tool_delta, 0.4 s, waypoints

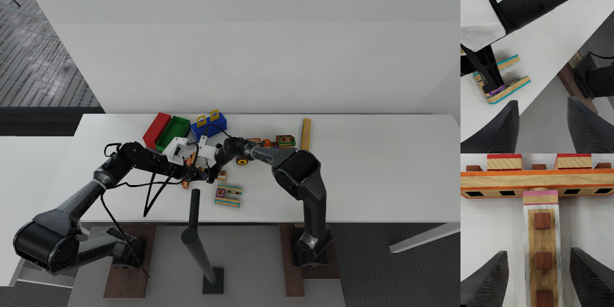R -84 838 467, -46 88 10, 18 -2 98, 51. L -96 679 356, 76 64 8, 59 -64 -50, 38. Camera 889, 0 84 54, 100 0 0

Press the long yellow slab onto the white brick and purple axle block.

R483540461494497515501 L500500500500500500499
